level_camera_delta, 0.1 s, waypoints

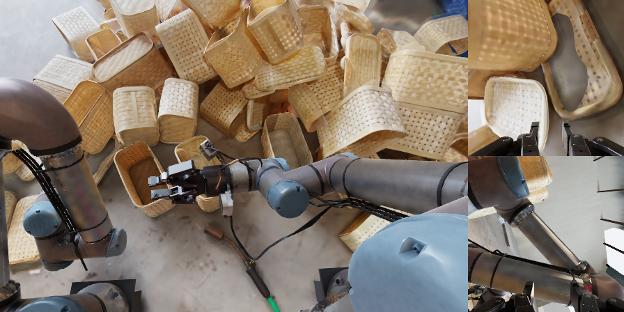R -169 558 174, -97 -14 -18, 8 -94 32, 46. L -587 859 292, -42 70 58, 52 71 -48, 30. Camera 956, 2 91 42, 100 -2 0

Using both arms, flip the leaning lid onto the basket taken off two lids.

R499496502499503503499 L500500500500500500501
